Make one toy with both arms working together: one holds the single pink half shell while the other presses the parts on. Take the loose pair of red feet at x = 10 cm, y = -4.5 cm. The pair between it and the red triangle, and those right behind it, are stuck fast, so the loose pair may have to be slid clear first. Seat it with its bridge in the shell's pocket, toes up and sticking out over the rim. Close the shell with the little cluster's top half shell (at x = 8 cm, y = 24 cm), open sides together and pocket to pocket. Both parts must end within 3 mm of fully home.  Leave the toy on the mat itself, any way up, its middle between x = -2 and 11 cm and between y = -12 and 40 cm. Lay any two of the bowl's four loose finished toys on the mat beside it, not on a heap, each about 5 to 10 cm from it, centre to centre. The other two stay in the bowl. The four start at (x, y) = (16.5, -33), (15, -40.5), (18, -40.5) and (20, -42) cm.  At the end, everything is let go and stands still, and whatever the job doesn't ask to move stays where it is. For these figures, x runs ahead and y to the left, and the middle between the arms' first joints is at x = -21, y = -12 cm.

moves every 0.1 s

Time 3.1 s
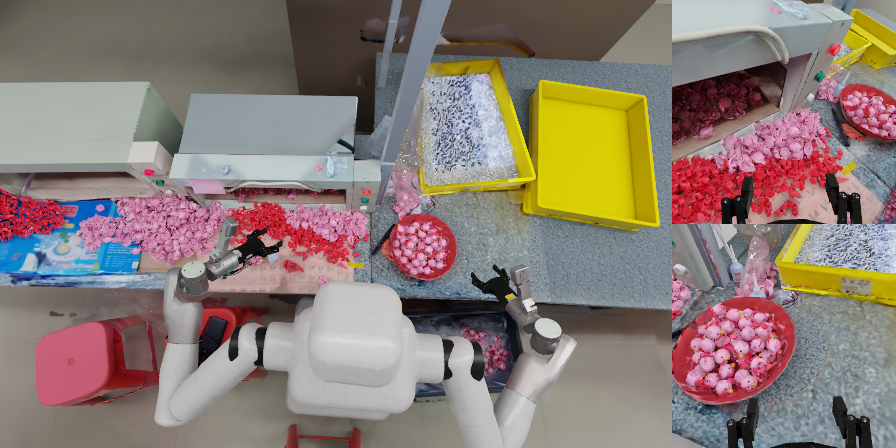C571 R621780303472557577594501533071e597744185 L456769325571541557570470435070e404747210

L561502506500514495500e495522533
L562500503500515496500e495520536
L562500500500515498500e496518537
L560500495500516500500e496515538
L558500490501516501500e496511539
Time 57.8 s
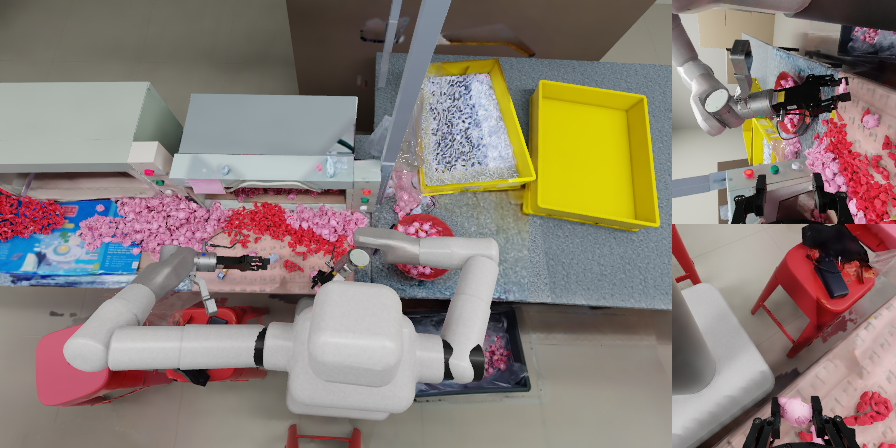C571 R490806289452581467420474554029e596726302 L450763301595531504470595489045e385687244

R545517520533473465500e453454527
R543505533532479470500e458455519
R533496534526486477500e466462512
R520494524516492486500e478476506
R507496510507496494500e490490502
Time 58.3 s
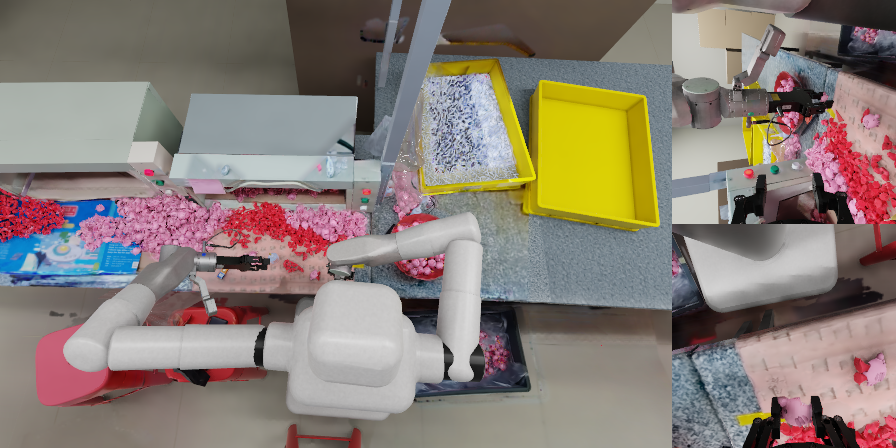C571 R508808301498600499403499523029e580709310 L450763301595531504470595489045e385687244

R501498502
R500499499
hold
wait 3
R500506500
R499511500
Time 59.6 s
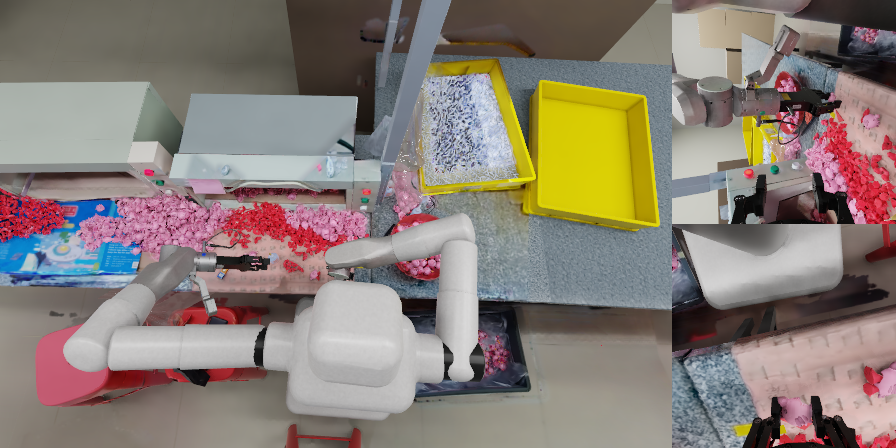C571 R508814301499600500403499523029e577711310 L450763301595531504470595489045e385687244

R500508500
R500508499
R500508499499500501500
R500507499
R501506500
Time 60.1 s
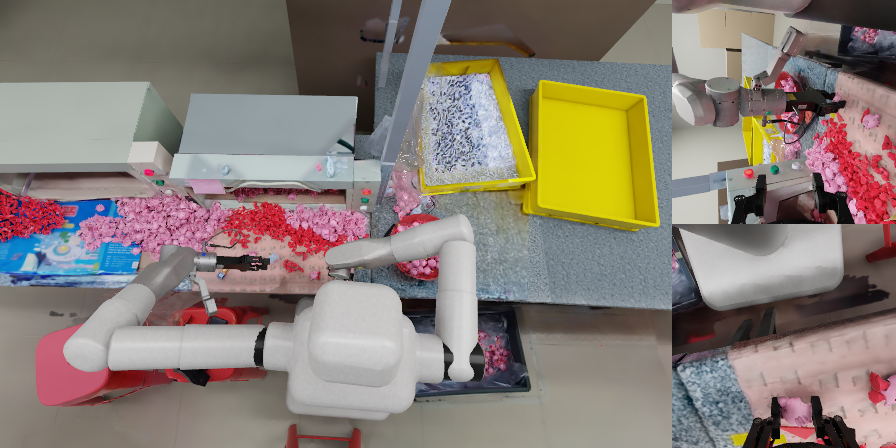C571 R508817301499600500403499523029e577713310 L450763301595531504470595489045e385687244

R500506500
R500504500
R500504499
R499505499
R499505499
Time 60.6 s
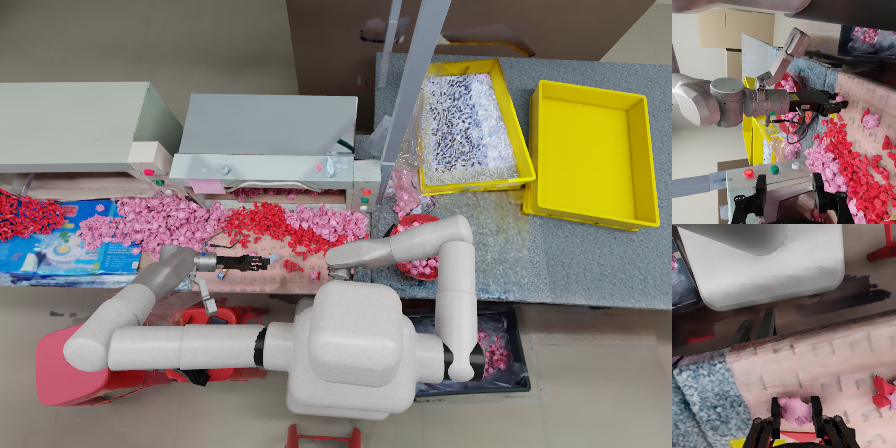C571 R508819301499600500403499523029e576714310 L450763301595531504470595489045e385687244

R500505499
R500504499
R500503499
hold
R499501499500500500516
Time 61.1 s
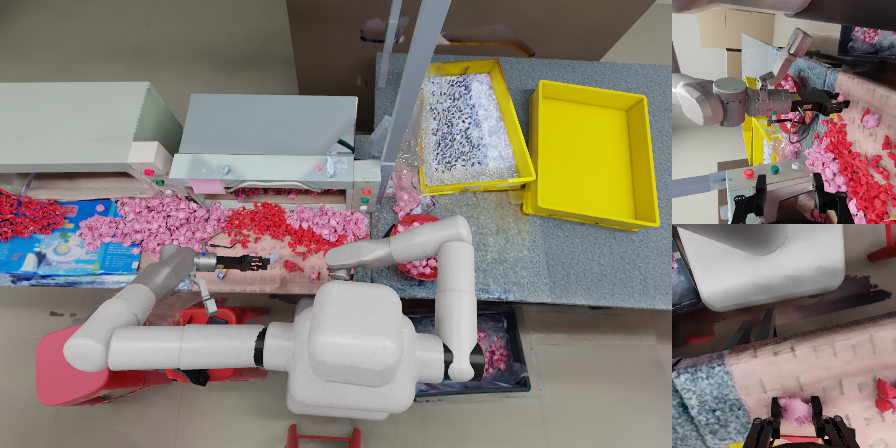C571 R508820301499600500403499523030e576714310 L450763301595531504470595489045e385687244

R499501499500500500516
R500501500500500500512
hold
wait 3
R500496500
R500492500
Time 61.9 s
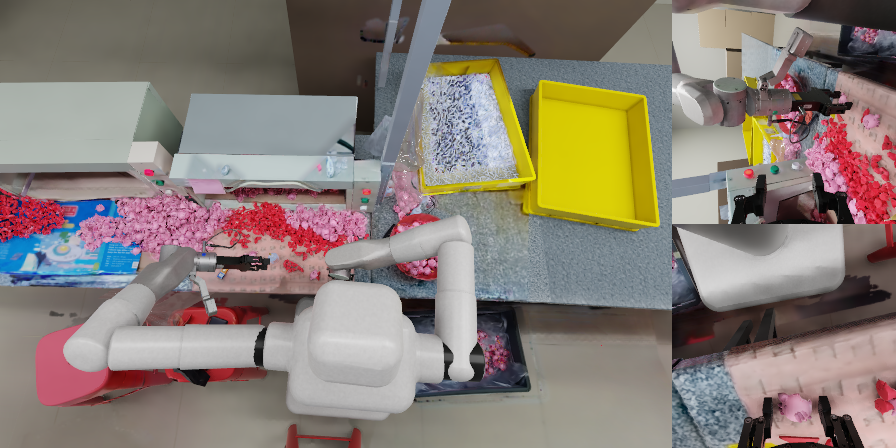C571 R508820301499600500403499523044e576714310 L450763301595531504470595489045e385687244

R500493500500481500500
R500496500500461500500
R501498501501455500500e493488502
R501498503501456500500e494492501
R500500501500457500500
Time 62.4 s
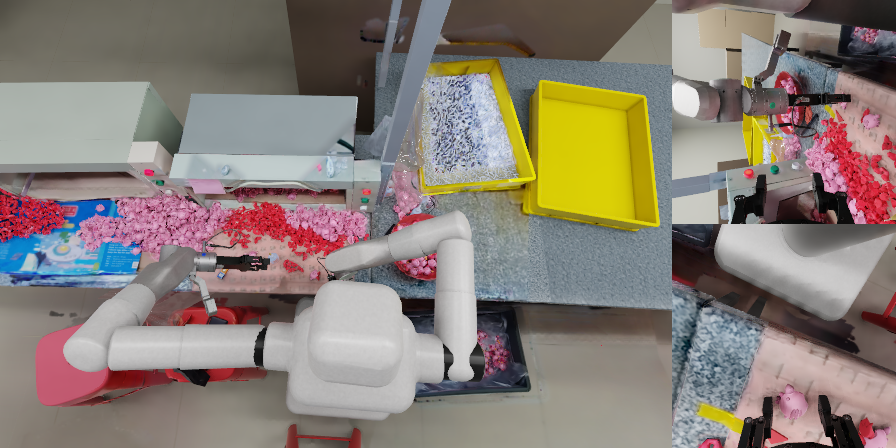C571 R508819301498600498412498453044e574709311 L450763301595531504470595489045e385687244

R500499502501456500500
R501499502501456499500
R501499501501456499500e500503500
R501499501501475499500e505508500
R499500497499496500500
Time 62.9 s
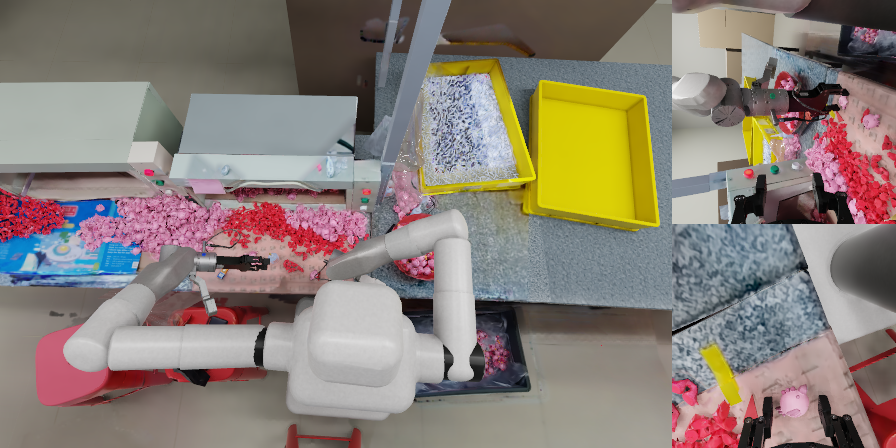C571 R508819302500600499458500409044e571707311 L450763301595531504470595489045e385688244

hold
hold
hold
L503504498e499504499
L512513494499502500500e496515499
L526524490498505499500e493530501
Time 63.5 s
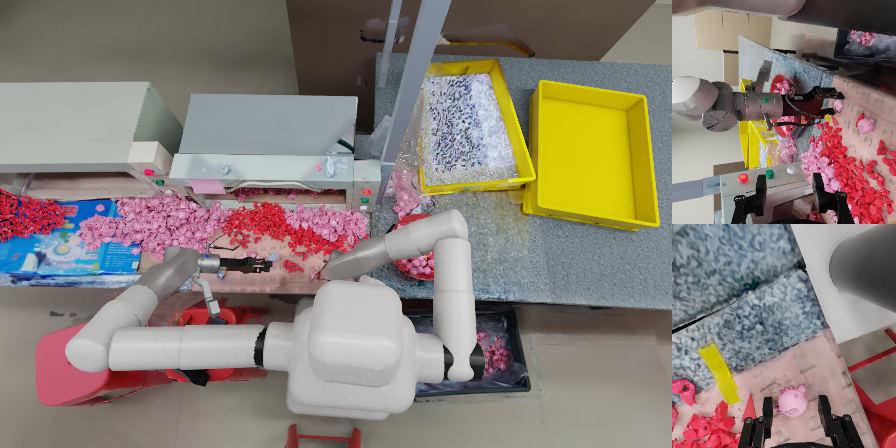C571 R508819302500600499458499409044e571707311 L453768300595532502468594488045e385692244

L541530485497509498500e492542506
L552531481498513499500e494547513
L558529478499517500500e497546521
L556524476501520502500e501542529
L548519476503521503500e504533531
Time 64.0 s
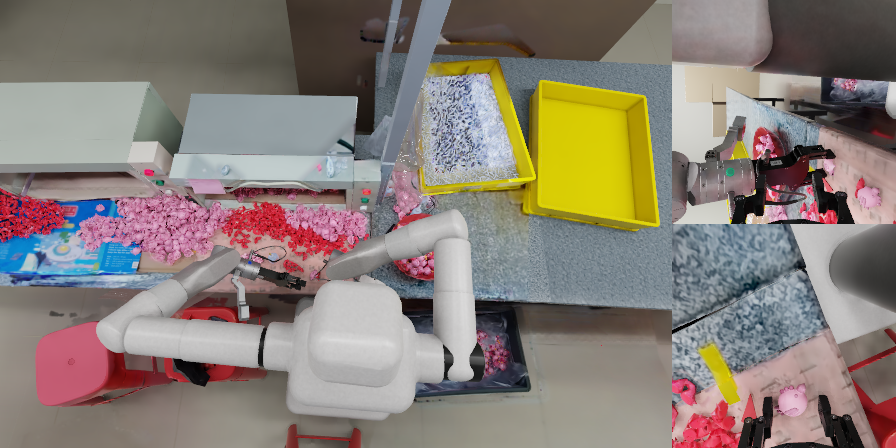C571 R508819302500600499457499409044e571707311 L477785287590536475462592495045e383712252

L535514480503518503500e505522529
L520507488502511502500e504511520
L508501496501504501500e502503508
L502500499
hold
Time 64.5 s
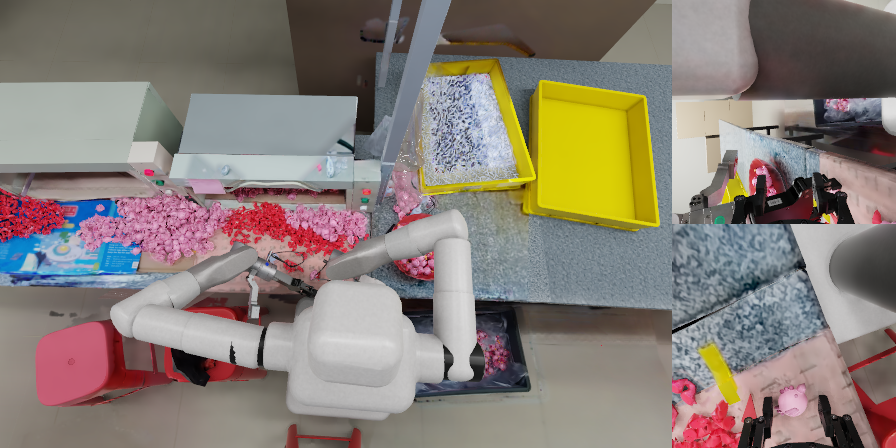C571 R508819302500600499457499409044e571707311 L484788283585539464459591503045e385718260

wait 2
L503501499501502500500e501502503
L510506497504506502500e503505512
L517513496508512505500e507509525
L522518496512517508500e512509537
L521523499516522511500e518505547
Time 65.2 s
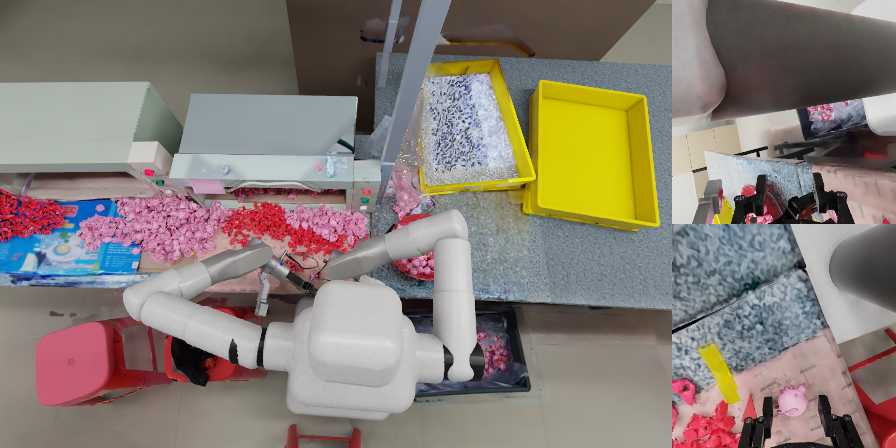C571 R508819302500600499457499409044e571707311 L490795281572553455453585524045e389720271

L515526503520525514500e524497555
L505528511523526518500e529486557
L493527521526526520500e533475554
L483522533527525521500e535466548
L475516541527522521500e535461539
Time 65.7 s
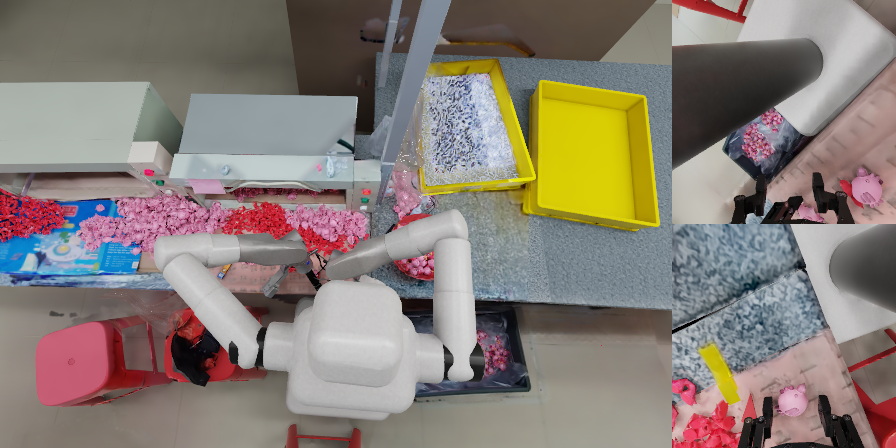C571 R508819302500600499457499409044e571707311 L488810291527590465453544576045e404711296

L473509543524518519500e531462529
L477502537519513515500e525468519
L485499525512508509500e516480510
L494498510505503504500e506492504
L499499502
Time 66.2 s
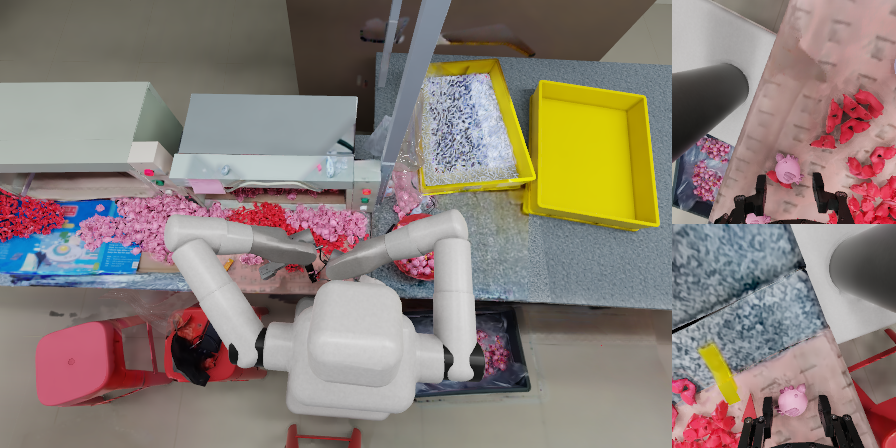C571 R508819302500600499457499409044e571707311 L480811304505599485461516591045e414700303

hold
hold
hold
R501500500 L502506499499501499500
R501501500 L502512498
R502502500e509511499 L502514498
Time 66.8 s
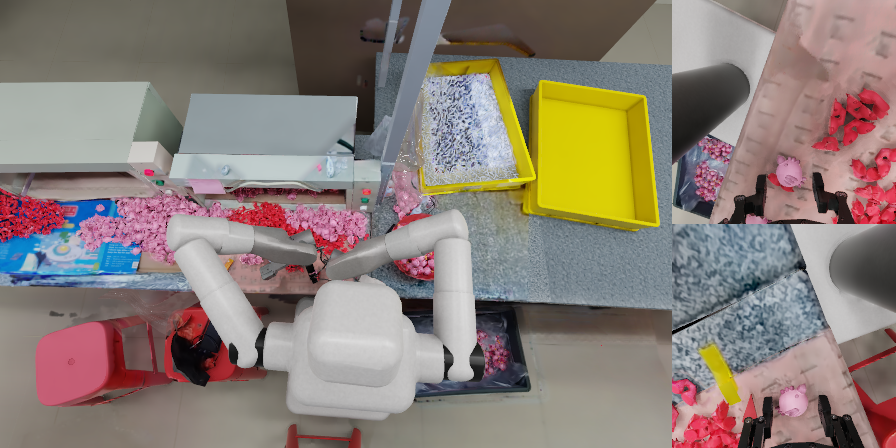C571 R509819302500600500458500409044e572708311 L481814304506599485462517591045e415701304

R502503500e511514499 L502514498499501500500
R501503497 L501510499
R501503499500499501500 L501508498
R502503500 L501509498
R502502498 L500506499
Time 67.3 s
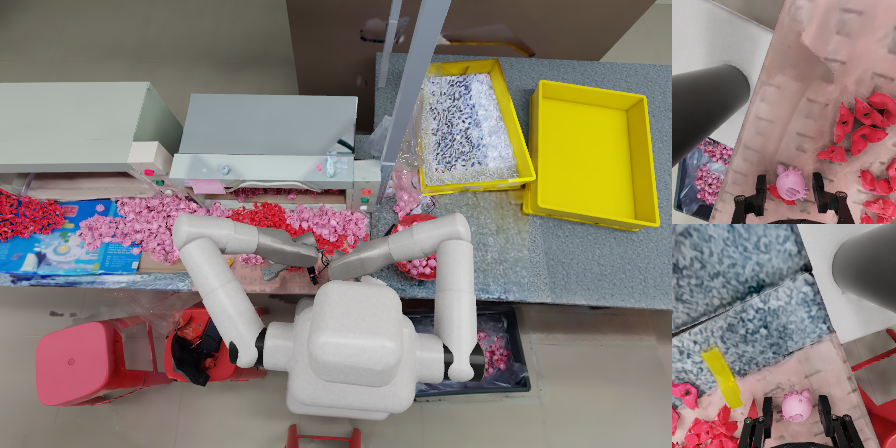C571 R509820302500600500458500409044e575711310 L481818303506599484463517591045e417704305

R501501498e505506499 L500503499
Re504505499
hold
R500500500500500500470 L500501500500500500468
R500500500500500500470 L500501500500500500468
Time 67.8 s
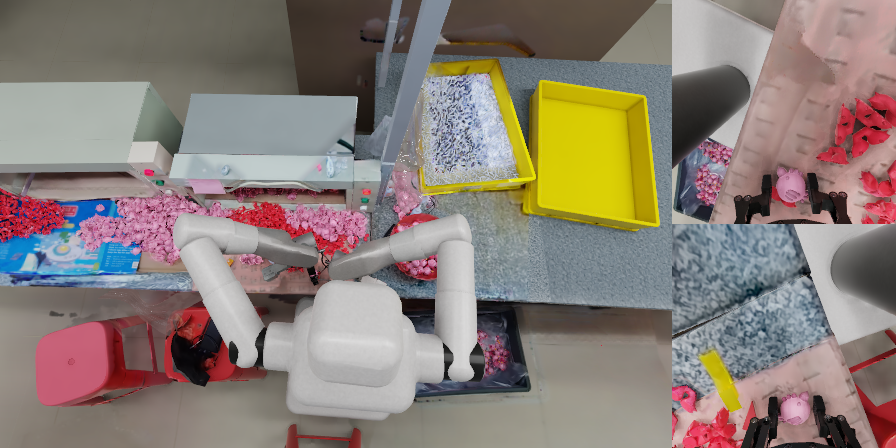C571 R509820302500600499458499409030e575712310 L481818303506599484463517591030e417704306

R500500500500500500481 L500501500500500500479
R500500500500500500490 L500500500500500500489
R500500500500500500490 L500500500500500500489
R500500500500500500490 L500500500500500500489
R501495501 L500494500
R501490501 L500488500
R500488501 L499484501e493494495
